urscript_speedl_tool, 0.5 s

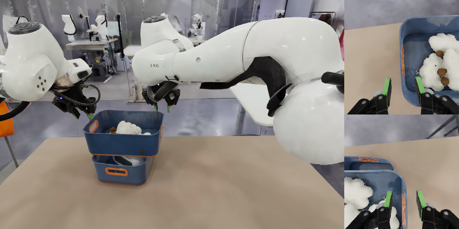R -38 327 751, 2 94 34, 100 0 -6, 40. L -315 319 674, 3 86 51, 100 1 -8, 41. Camera 554, 0 42 91, 100 0 0

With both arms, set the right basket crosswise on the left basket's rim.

speedl(in_tool([0.006, 0.091, -0.091, 0.00, -0.01, 0.00]), a=5) # right
rq_move(131) # right
speedl(in_tool([-0.035, -0.083, -0.109, 0.00, 0.00, 0.00]), a=5) # left
rq_move(133) # left
